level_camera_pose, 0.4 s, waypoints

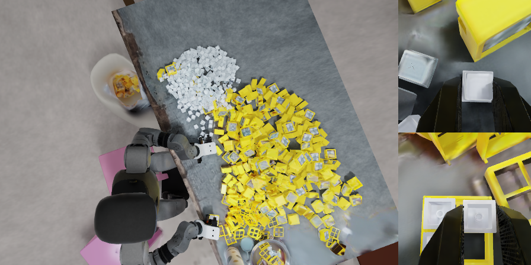R 64 1035 -307, 67 73 -8, -10 -2 -99, 17. L 43 1048 18, 55 83 9, 17 -1 -99, 15. Camera 1062, 0 100 9, 100 0 0
R516759173567573492490498401017 L511762255555583509517499401015

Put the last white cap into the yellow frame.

R517759174568573492490499401011 L511762255555583509517500401009
